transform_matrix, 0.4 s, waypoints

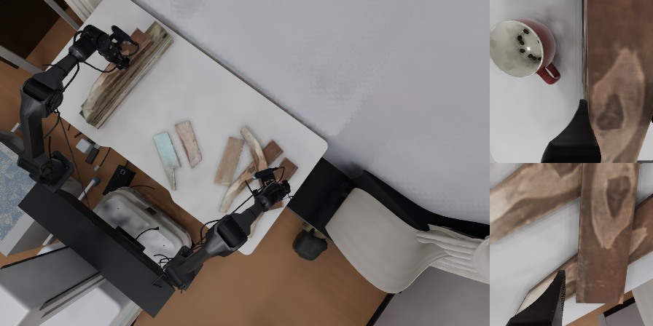R 414 -411 69, 0 0 -100, 81 -58 0, 96. L 473 371 167, 1 2 -100, -2 -100 -2, 60. Camera 356 -325 1443, 7 5 -100, 59 -81 0
right matrix: 0.580 0.815 -0.002 0.414 0.815 -0.580 0.000 -0.411 -0.001 -0.002 -1.000 0.069; gripper: 0.096
left matrix: 1.000 -0.024 0.008 0.473 -0.024 -1.000 0.019 0.371 0.008 -0.019 -1.000 0.167; gripper: 0.060

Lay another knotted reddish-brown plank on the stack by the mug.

right matrix: 0.580 0.815 0.008 0.413 0.815 -0.580 -0.009 -0.410 -0.002 0.011 -1.000 0.045; gripper: 0.091
left matrix: 1.000 -0.027 0.011 0.471 -0.028 -0.999 0.020 0.371 0.010 -0.020 -1.000 0.149; gripper: 0.020
